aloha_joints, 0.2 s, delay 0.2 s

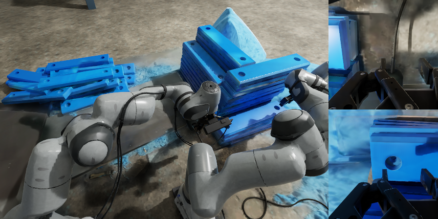R joints 69 -52 -123 -78 -38 117 -56, 268 -985 186, 20 -8 -98, -6 99 -10, 52. L joints -39 43 -43 -82 30 120 -88, 257 -431 172, 1 -12 -99, -7 99 -12, 51. Camera -129 -79 944, 59 -19 -78, -30 -95 0
[-0.672, 0.753, -0.744, -1.423, 0.520, 2.100, -1.532, 0.59, 1.208, -0.907, -2.139, -1.354, -0.660, 2.042, -0.983, 0.60]

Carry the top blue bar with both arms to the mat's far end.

[-0.801, 0.897, -0.687, -1.184, 0.544, 2.022, -1.515, 0.60, 1.312, -1.001, -2.187, -1.193, -0.692, 2.007, -0.996, 0.60]
